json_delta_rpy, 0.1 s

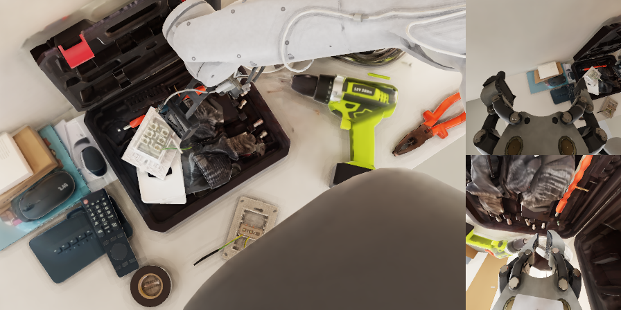R 459 -139 85, 2 -13 -99, 99 15 0, 15. L 458 350 343, 79 -21 -58, -25 -97 1, 121. Camera 193 18 1012, 16 -10 -98, -54 -84 0

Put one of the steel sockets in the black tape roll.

{"right": {"position": {"x": 0.3, "y": 0.9, "z": -7.5}}}
